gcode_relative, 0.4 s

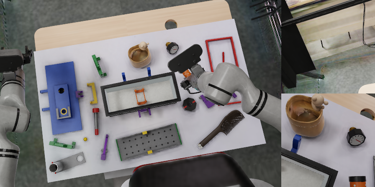R 336 -167 111, 30 -2 -95, 41 -90 15, 24. L 506 381 172, 78 18 -60, 1 -96 -29, 64. Camera 155 35 984, 18 -3 -98, -17 -98 0

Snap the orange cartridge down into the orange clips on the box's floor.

T1 G91 G1 X-11.7 Y99.3 Z14.4 A12.7 B5.0 C-13.1 S0.0
